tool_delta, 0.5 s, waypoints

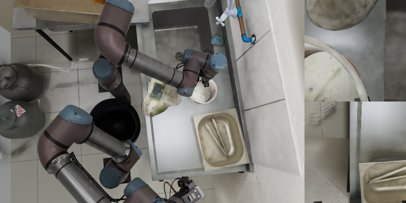R 166 933 -245, 47 88 6, -10 -2 99, 87. L 292 1200 315, 0 100 0, -10 0 99, 4. Camera 1343, 0 99 15, 100 0 0

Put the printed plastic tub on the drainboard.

L493482539500500500496
